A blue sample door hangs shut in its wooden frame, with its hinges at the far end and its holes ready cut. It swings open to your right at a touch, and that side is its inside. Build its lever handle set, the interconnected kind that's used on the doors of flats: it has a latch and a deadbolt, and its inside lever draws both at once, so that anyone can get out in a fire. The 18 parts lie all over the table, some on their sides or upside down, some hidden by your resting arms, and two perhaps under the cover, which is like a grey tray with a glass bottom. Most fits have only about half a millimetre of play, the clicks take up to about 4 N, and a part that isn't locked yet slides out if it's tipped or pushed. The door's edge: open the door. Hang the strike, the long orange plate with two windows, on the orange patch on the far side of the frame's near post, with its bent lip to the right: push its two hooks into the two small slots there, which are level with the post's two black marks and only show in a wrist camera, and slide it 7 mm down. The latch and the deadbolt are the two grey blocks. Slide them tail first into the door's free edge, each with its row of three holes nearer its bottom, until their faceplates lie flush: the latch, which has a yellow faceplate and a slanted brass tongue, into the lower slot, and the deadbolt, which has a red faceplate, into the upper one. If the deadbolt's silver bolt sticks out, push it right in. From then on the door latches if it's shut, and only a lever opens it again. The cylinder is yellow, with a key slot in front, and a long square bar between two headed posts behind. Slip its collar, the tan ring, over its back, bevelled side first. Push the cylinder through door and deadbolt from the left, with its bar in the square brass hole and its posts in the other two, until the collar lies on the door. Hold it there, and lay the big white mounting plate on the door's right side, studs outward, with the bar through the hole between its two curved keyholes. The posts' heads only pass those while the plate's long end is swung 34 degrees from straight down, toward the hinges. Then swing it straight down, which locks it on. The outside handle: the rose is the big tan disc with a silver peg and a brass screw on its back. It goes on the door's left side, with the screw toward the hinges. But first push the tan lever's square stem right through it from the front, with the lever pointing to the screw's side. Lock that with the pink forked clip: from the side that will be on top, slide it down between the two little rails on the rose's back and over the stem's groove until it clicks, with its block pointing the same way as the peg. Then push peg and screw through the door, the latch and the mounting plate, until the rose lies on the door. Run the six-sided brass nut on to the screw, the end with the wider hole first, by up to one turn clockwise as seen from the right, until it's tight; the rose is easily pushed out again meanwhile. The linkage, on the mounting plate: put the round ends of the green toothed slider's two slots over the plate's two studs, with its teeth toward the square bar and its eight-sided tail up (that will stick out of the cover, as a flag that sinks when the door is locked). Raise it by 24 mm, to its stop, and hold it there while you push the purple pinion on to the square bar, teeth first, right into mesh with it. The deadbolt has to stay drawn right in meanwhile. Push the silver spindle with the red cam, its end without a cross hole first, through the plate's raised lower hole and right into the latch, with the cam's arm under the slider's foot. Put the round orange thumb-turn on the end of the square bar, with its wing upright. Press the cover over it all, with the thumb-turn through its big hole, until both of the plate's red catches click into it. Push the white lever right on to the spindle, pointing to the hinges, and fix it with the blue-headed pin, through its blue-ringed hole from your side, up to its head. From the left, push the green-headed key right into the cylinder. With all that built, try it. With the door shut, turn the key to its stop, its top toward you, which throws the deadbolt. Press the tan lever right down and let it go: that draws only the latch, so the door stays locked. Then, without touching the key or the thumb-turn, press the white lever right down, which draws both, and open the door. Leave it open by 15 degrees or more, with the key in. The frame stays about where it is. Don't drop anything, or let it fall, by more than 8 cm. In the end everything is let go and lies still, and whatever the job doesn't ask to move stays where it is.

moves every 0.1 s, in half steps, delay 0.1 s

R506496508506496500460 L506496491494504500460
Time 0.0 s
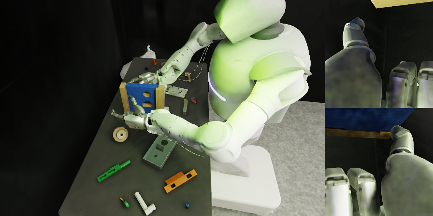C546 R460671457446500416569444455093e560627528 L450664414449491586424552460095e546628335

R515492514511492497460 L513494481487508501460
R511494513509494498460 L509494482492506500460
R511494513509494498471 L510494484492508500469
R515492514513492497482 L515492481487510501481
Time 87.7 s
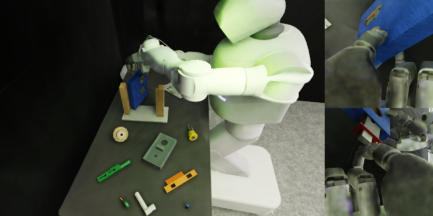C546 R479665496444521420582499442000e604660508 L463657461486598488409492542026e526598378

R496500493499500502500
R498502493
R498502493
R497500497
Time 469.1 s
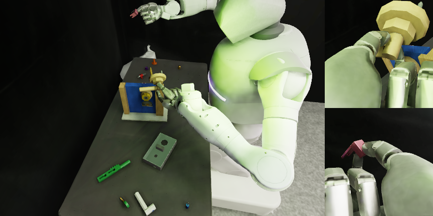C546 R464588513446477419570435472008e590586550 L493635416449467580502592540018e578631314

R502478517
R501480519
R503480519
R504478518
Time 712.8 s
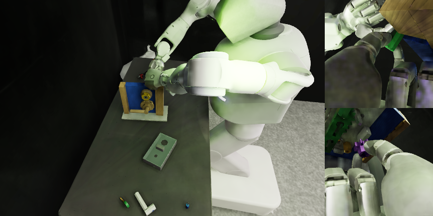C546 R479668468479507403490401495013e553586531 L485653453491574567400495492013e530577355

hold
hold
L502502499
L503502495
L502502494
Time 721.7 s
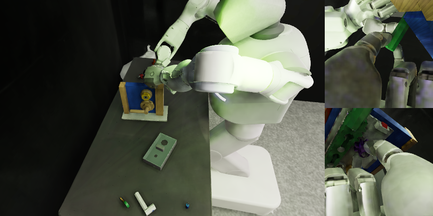C546 R479666452476504403488401499013e549585527 L485647448490575566400494492013e534570351

hold
hold
hold
R499500496
R500500492
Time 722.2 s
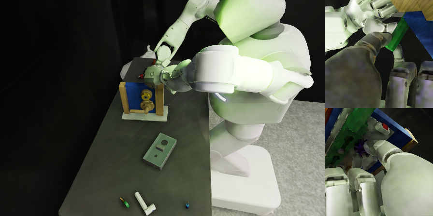C546 R479666452476504403488401499013e549585526 L485647448490575566400494492013e534570351

R500500494
R500500494
R500500492
R500500494
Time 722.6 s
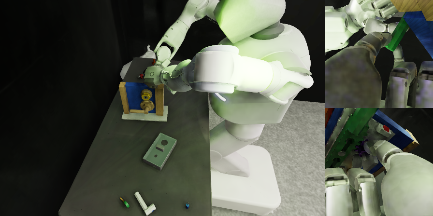C546 R479666450476504403488401499013e548585526 L485647448490575566400494492013e534570351

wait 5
R501500498
R501500496
R499500496
R499500496
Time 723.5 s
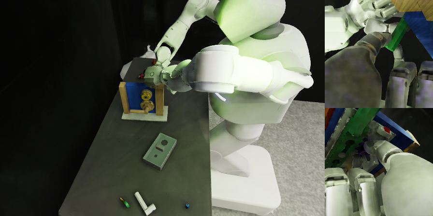C546 R479666450476504403488401499013e548585525 L485647448490575566400494492013e534570351

hold
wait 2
R501500498500498500521
R501500498500498500521
R501500498500498500517
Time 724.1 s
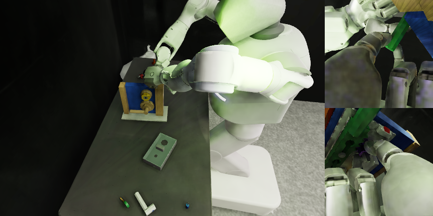C546 R479665449477504403488401499021e548585525 L485647448490575566401494492013e534570351

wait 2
R499502504
R499502504
R499502510
R501502519
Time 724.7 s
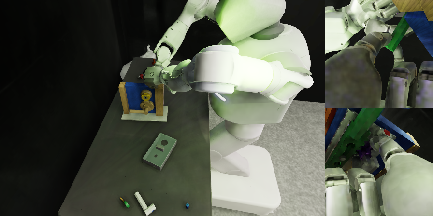C546 R479665449478503403488401500030e548585525 L485647448490575566401494492013e534570351

R501502521
R500502515
R500502515
R500504515
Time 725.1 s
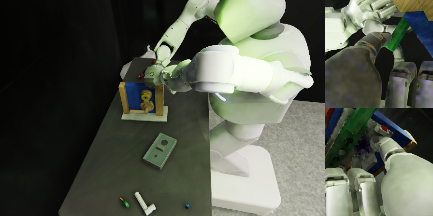C546 R479665452478503403488401500030e549585526 L485647448490575566401494492013e534570351

R500504515
R500502515
R499502512
R499502512
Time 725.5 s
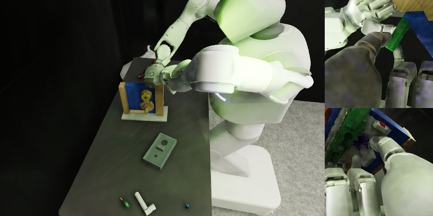C546 R479665454478503403488401500030e549585527 L485647448490575566401494492013e534570351

R501502511
R501502511
R499502510
R499504510
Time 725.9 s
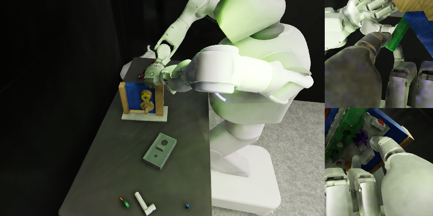C546 R479665455478503403488401500030e550585528 L485647448490575566401494492013e534570351

R501504511
R501502511
R499502510
R499502510
